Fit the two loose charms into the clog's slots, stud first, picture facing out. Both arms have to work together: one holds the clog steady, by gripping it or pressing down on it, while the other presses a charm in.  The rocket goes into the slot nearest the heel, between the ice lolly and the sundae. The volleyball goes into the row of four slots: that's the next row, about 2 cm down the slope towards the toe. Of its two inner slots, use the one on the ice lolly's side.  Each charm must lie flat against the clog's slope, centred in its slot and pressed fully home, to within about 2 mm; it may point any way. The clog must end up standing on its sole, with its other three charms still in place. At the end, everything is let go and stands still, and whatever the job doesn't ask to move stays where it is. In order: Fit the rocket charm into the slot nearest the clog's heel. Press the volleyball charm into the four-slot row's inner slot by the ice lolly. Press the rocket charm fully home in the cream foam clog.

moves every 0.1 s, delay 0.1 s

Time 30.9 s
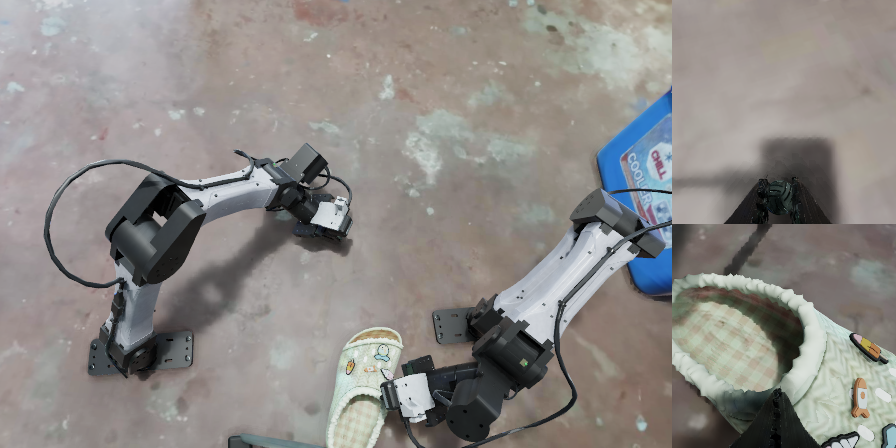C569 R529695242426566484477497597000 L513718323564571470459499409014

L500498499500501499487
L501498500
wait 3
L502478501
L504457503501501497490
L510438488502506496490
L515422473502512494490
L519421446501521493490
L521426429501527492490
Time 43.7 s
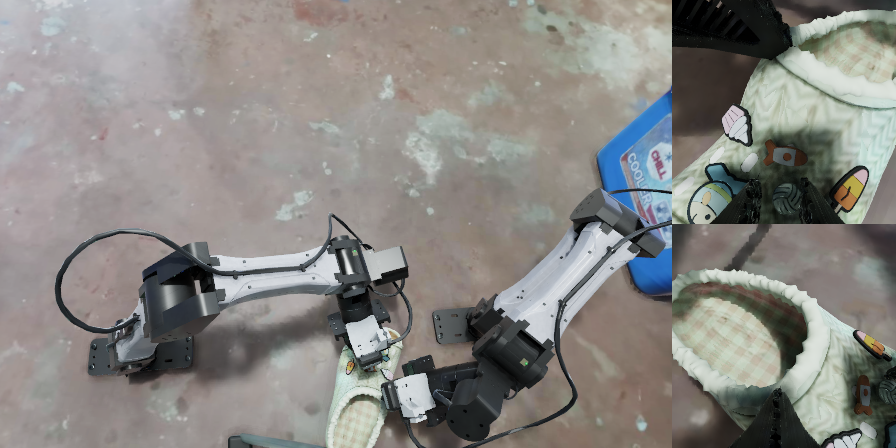C569 R530696242427567484476498597000 L525700258525565428405502468022

L497459504490500490500
L497469504489499492500
L497476502489499493500
L497485499491500495478
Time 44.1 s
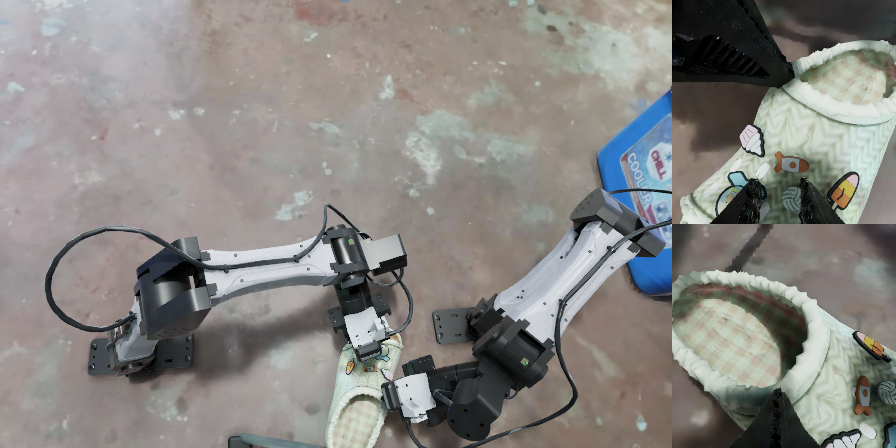C569 R530695242427566483476497597000 L526693259529558424405505468022

L496494498493500498478
L495508496497500502494
L494521494499499507500
L494521495499499507500
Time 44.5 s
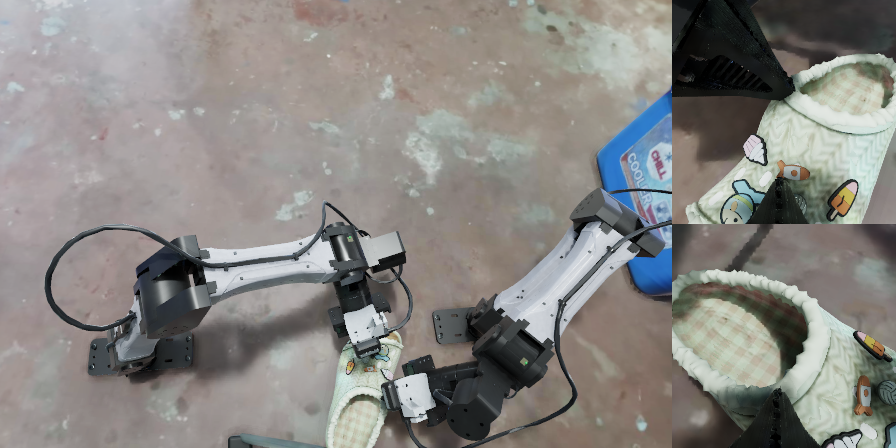C569 R530696242427566483475498597000 L526692259530554421405505468000

L496518498500499505500
L498514498500499504500
L498511498500499503500
L498511498500499503500
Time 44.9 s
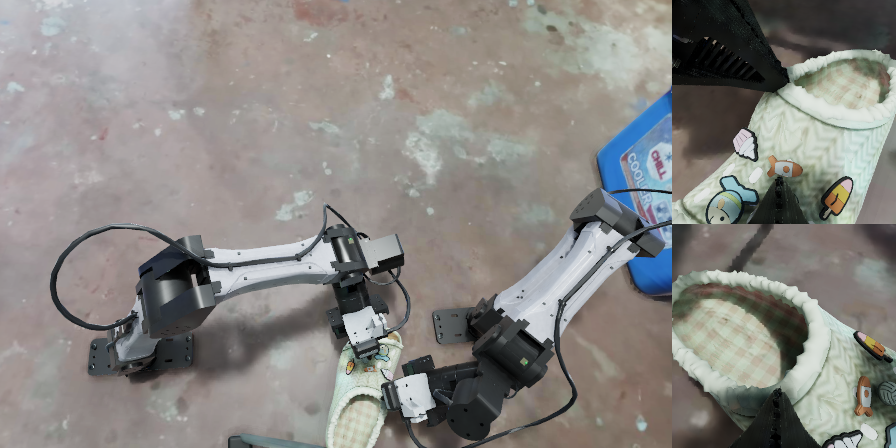C569 R530696242427566483476498597000 L525694258528554421405503468000

L498511499501499503500
L498511499501499503500
L498511499500499503500
L498511499500499503500
L498511499500499503500
L498511499
L498511499
L498510499
L499507499
L500503500
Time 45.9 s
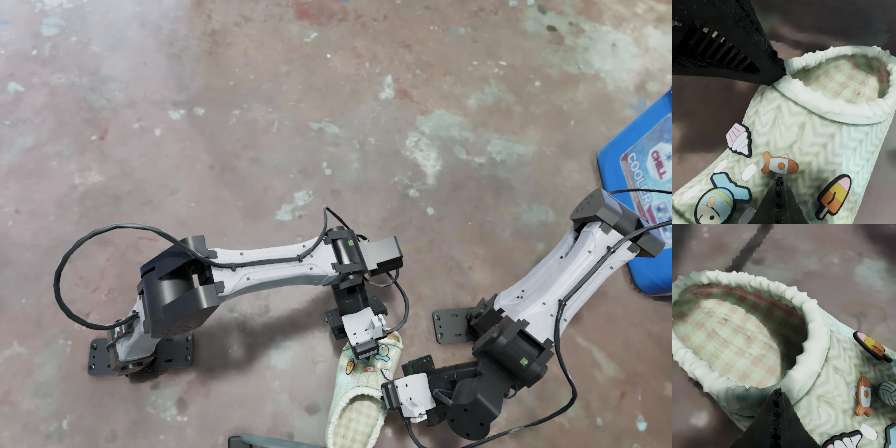C569 R530696242427566483476498597000 L524696258527555421405500468000

hold
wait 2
R501503501501500499500 L500506500
R503506501502500498500 L500511499
R503506501 L500513499
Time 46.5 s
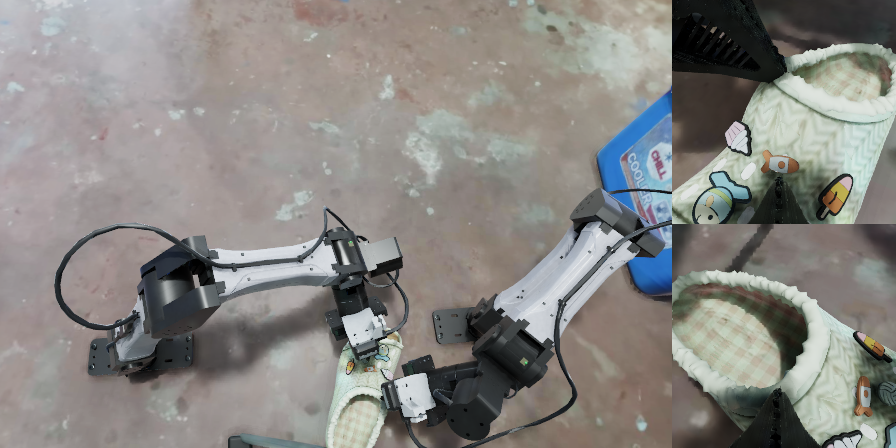C569 R530696242427566483476498597000 L524697258527555421406500467000

R502505501 L501513499
R502505502 L502510500
R502505502 L502508500502500500500
R502505501 L501508500
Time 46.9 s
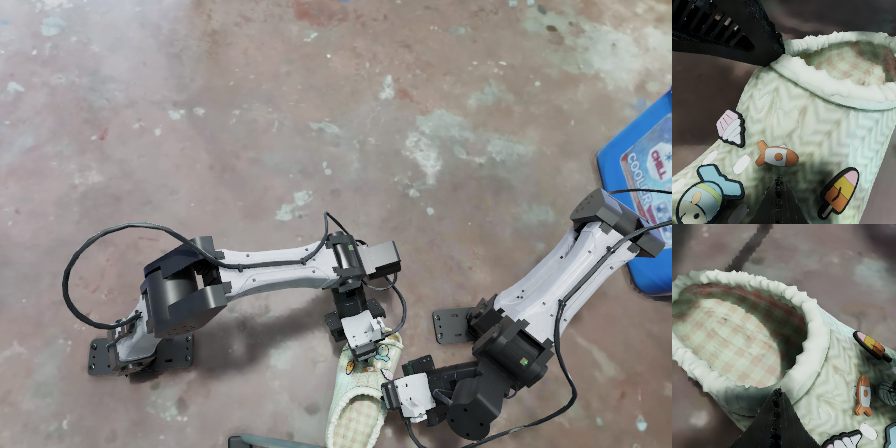C569 R530696242427566483476498597000 L524701258527555421406500467000

R502505501 L499509500502500502500
R502505501 L497511501502500502500
R502505501 L497513501503500503500
R502505501 L497513501503500503500
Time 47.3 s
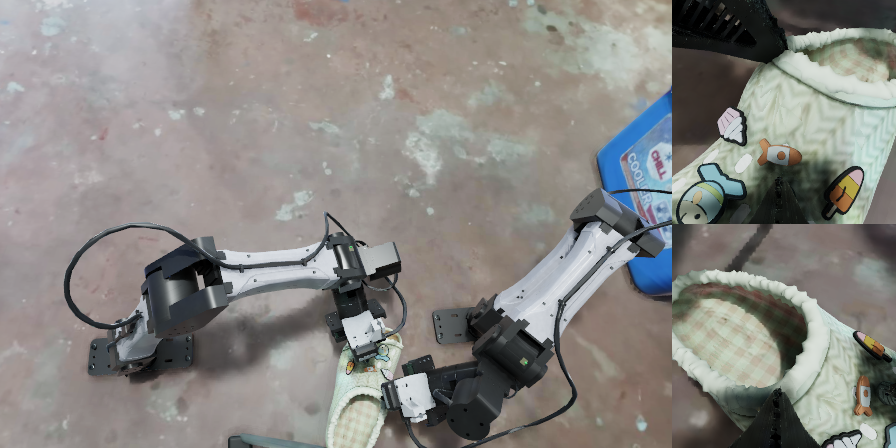C569 R530696242427566483476498597000 L524701258527555421406500467000

R502505501 L497512501503500503500
R501502501501500499500 L498505500501500501500
R500498500499501500500 L500497500500501499500
L500498500
L500498499
L500498499
L500498500
L500498500
L500498500
L500498500
L500498500
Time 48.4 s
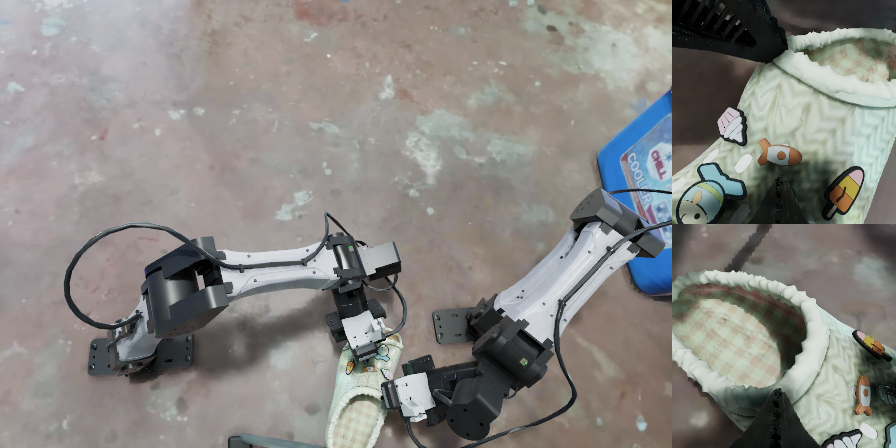C569 R530696242427566483476498597000 L524701258527555421406500467000

L500498499
L500498500
L500498500
L500498499
hold
L501484500500500497500
L502470501499500495500
L502461501498500494500
L502453500496500492500
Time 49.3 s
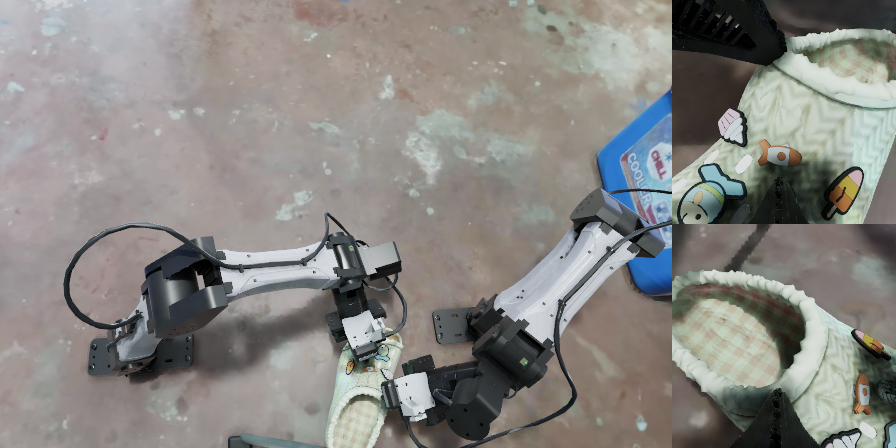C569 R530696242427566484477498597000 L525701258527555421406500467000

L502453499494499491500
L503454497491499490500
R499499499 L504461495490499491500
R499499498 L504468495490499493500
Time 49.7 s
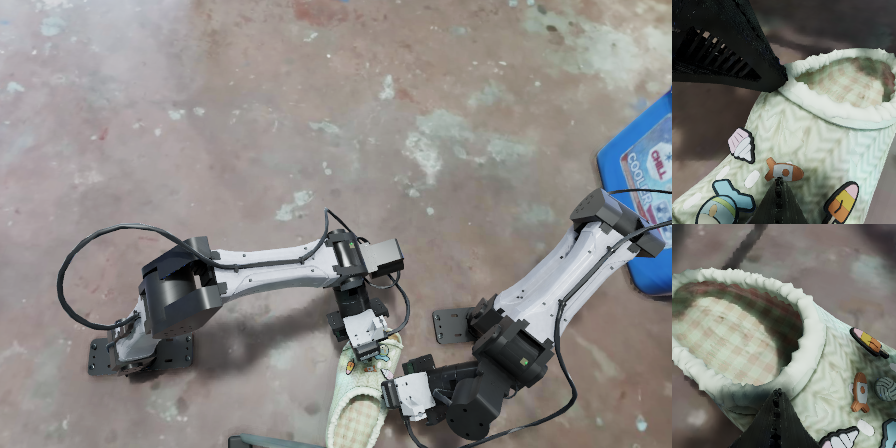C569 R530696242427567484477498597000 L525696257528552420405501468000

R499498498 L504477495492499494500
R499498498 L504485495494498495500
R499498499 L503498496497499498500
R499498498 L502509495499499501500
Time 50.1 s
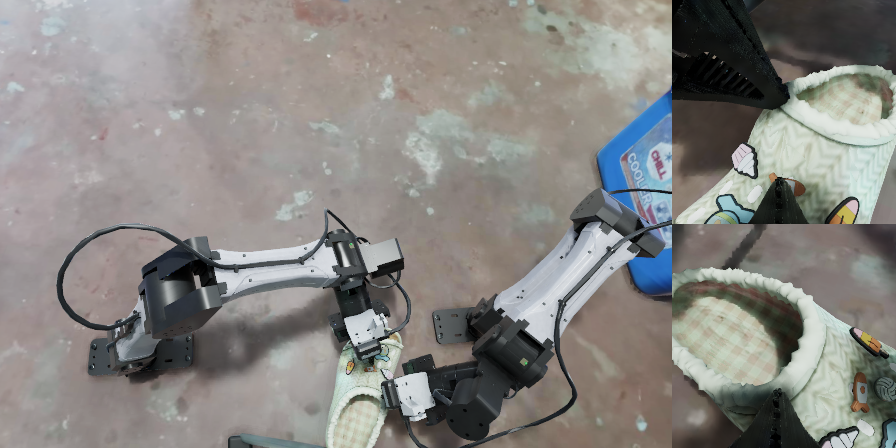C569 R530696242427567484477498597000 L526695256529548418406501467000

R499498498 L502505496
R499499498 L501504497
R499498498 L501503499
R499498498 L501502500
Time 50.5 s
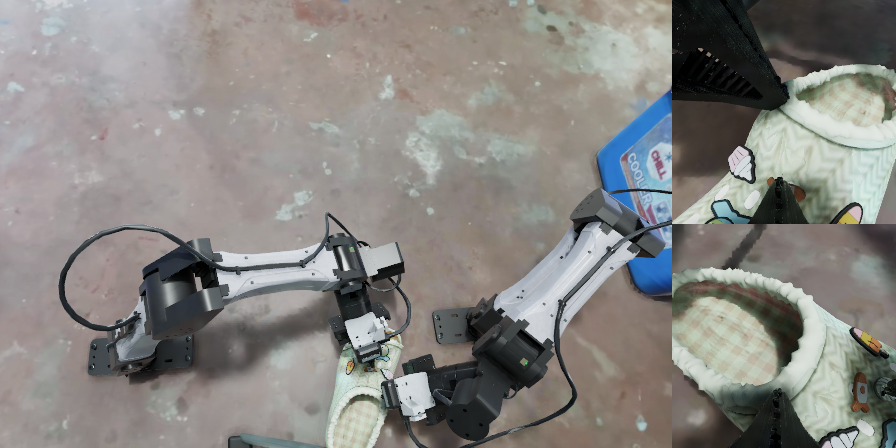C569 R530696242427567484477498597000 L526696255529548417406501467000

R499498498 L500502500
R499498498 L500502500
R499498498 L500502500
R499498498 L500502500
R499498498 L500502500
R499499498
R500499498
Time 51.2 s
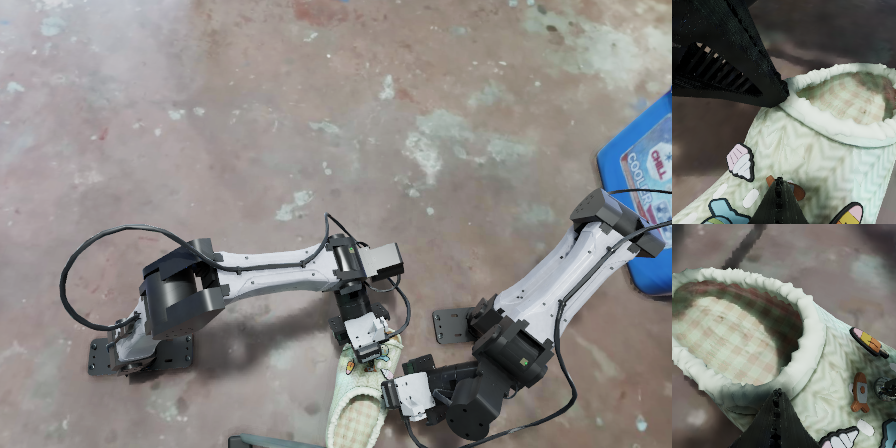C569 R530696242427567484477498597000 L526697255529548417406500467000

R500499498
R499499498
R499499498
R500502499501499500500 L500501498
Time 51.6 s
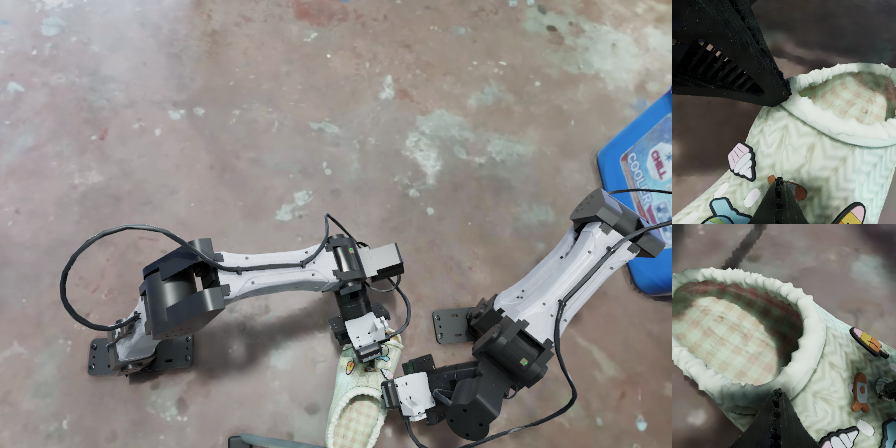C569 R530696242427567484477498597000 L526697255530548418406500466000

R502504499501499499500 L500504496
R501503500 L500505495
R501502500 L500503495
R501502500 L501502495
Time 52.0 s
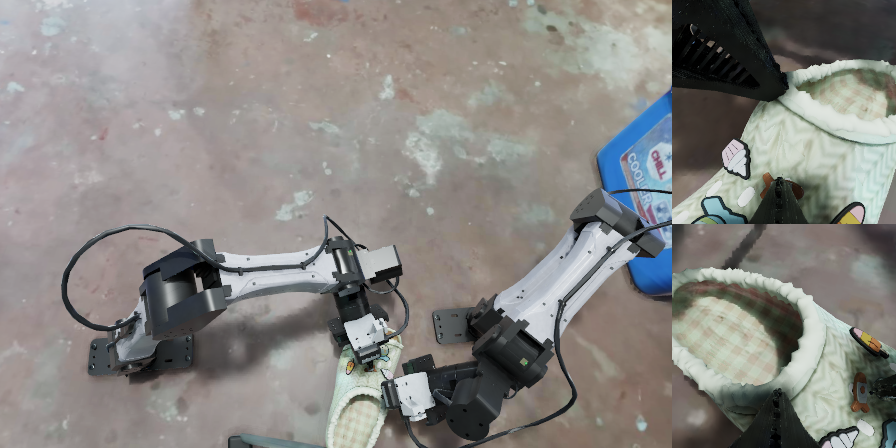C569 R530696242427567484477498597000 L526699254530548417406499466000

R501502500 L501502496500501499500
R501502500 L500503496501501500500
R501502500 L499506495501502501500
R501502500 L498508494501502502500
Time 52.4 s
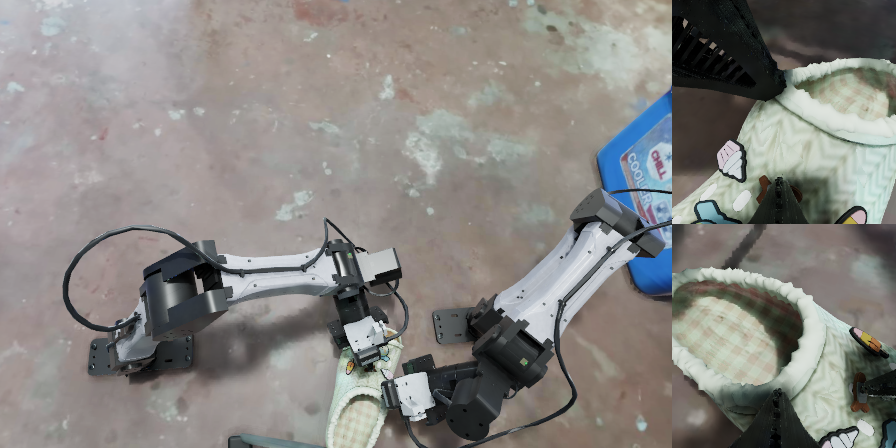C569 R530696242427567484477497597000 L526699253529548417406499466000

R501502500 L497510494501502503500
R501502500 L497509494501502503500
R501502500 L497509494501502503500
R500499500500500501500 L499504496501501501500
R498496499499500501500 L501498498500501499500
R498497499 L501499498
R499498499 L501499498
R499497499 L501499498
R499497499 L501499498
R498498499 L501499498
R499498499 L501499498
R499498499 L501499498
R499497499 L501499498
R499498499 L501499498
R499498499 L501499498
R499498499 L501499498
R499498499
R499498499
R499498499
R499498499
R499498499
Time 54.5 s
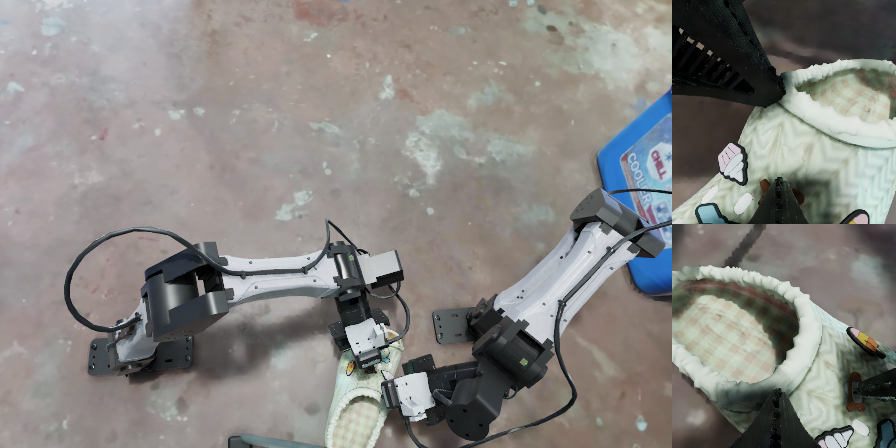C569 R530696242427567485477497597000 L526699253529548417406500467000

R499498499
R504484498498501502500 L501487509
R510469497497502503500 L503474516500499499500
R524455499497501502500 L499456522
R535450507 L491446524499499499500
R542459520501503498500 L477453523499499502500
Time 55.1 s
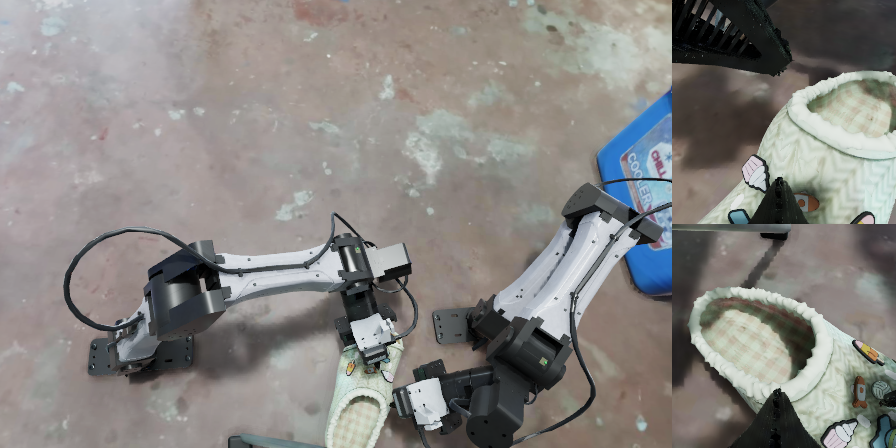C569 R534685239426564480474500597000 L529692255529548417405503469000

R545470532505504496500 L466463516498499504500
R539483539508506496540 L461469508497499504540
R532489541508507497540 L463464504498499501540
R519493540507508499524 L473471502499499499524
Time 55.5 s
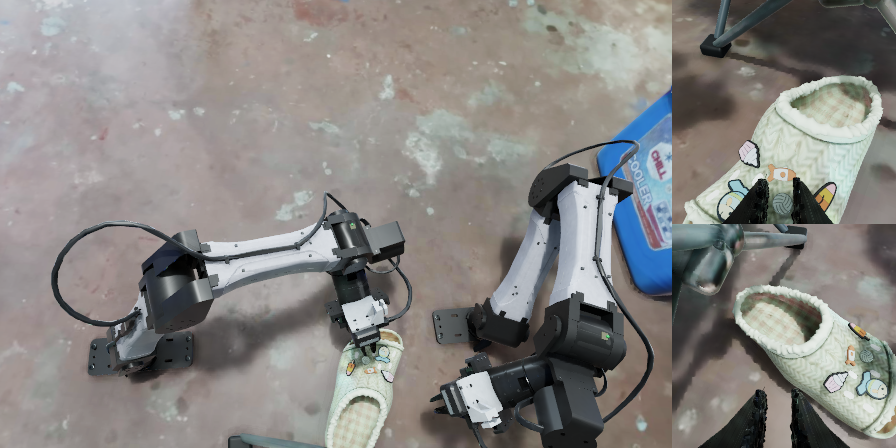C569 R548672241427564476471502596026 L523685260527548417405499468027

R511493536505508502500 L483482502500499499500
R505497527503507502500 L489490502
R502502517503504501500 L490492503
R499503513502504500500 L491491503
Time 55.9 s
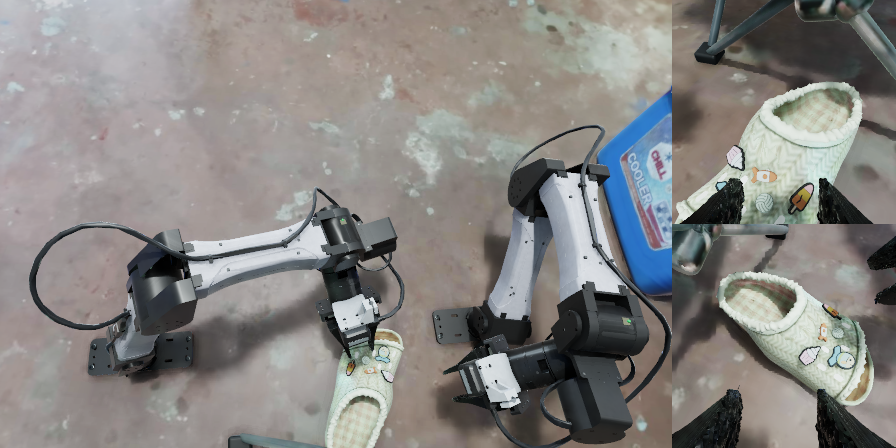C569 R552669247427565480474500597038 L520682260527548417405500469039

R499502510502503500500 L491491503
R499502508 L491491503
R499502508 L491491503
R499502507 L491491503
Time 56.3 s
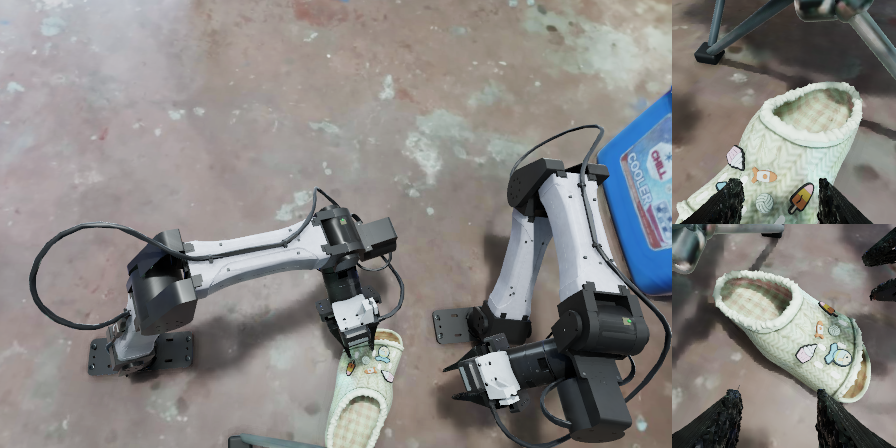C569 R552670248427566481475500597038 L520682260527548417405500469039

R499502507 L492490503
R499502507 L495490503
R499502507 L497492501
R500502507 L499497500
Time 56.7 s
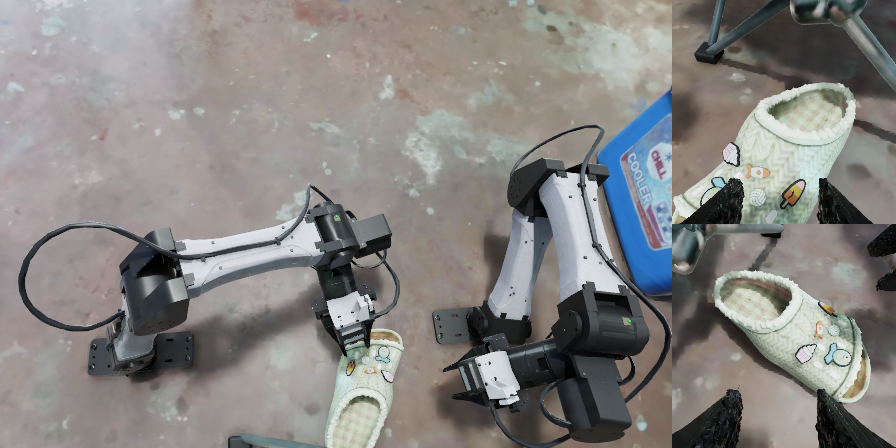C569 R552670248427566481475500597038 L518680261528548417405500468039

R500502507
R500502507
R499502507
R499501507
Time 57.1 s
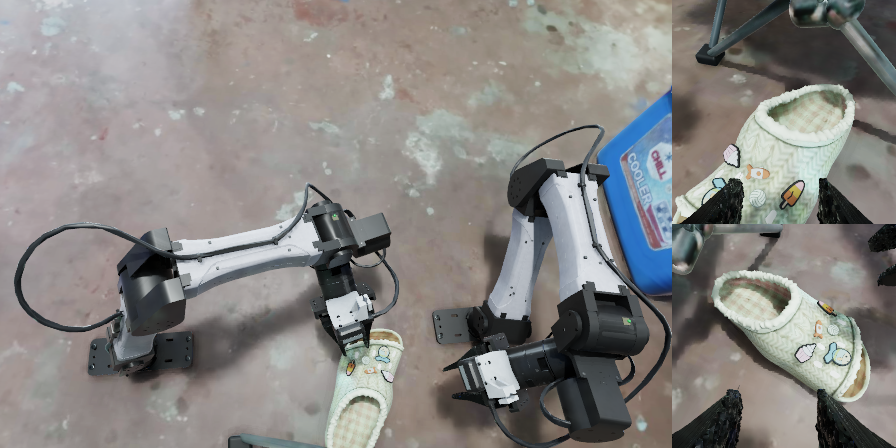C569 R552670248427566481476500597038 L518679261528548417405500468039

R499501507
R499501507
R500501506
R500501506
R500501506
R499501507
R499501507
R499501506
R499501505
R499501505
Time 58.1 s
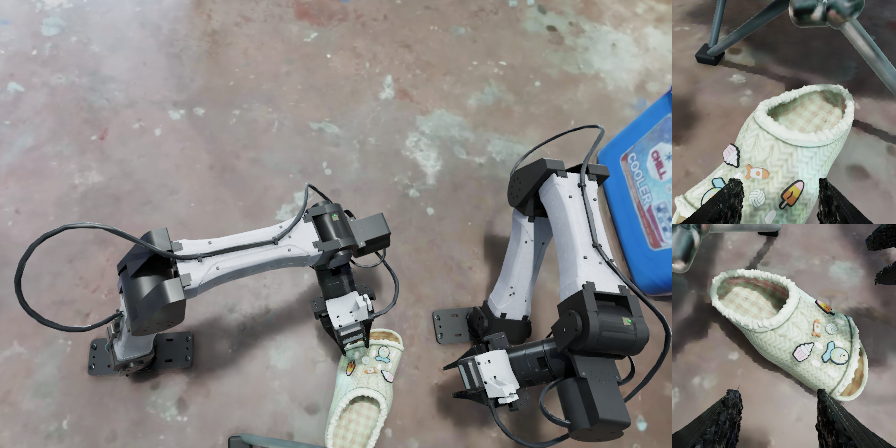C569 R552670249427566482476500597039 L518680261528548417405500468039

done
